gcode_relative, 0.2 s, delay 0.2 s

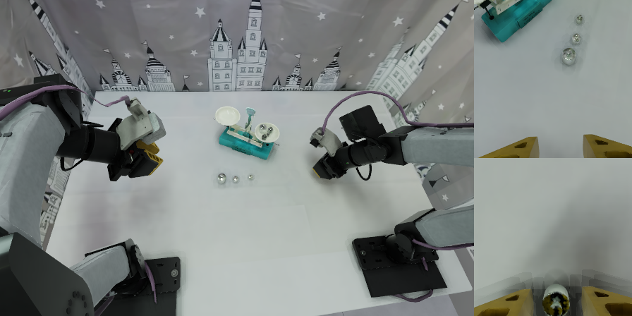R 248 -190 22, 32 28 -91, 64 -77 -1, 26. L 209 242 184, 21 -66 -72, -95 -32 1, 25. Camera -73 127 626, 51 -11 -85, -11 -99 6

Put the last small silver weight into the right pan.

T1 G91 G1 X0.1 Y0.1 Z0.4 A0.0 B0.0 C0.0 S23.2
T2 G91 G1 X0.0 Y0.0 Z0.0 A0.0 B0.0 C0.0 S25.9
